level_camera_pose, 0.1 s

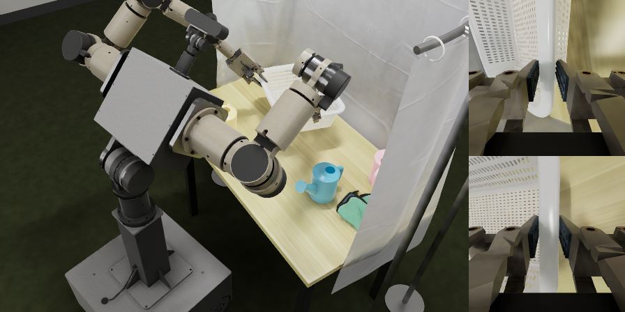R 301 1183 1345, 23 93 30, 24 25 -94, 21. L 113 1184 1564, 62 77 16, -74 64 -19, 20. Base. Camera 1349, 0 72 69, 100 0 0
R575796586523593530524525406021 L528796641562577516426564481020 B500500500

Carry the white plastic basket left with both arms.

R574797589522593531526525407014 L526797642562577517426564479013
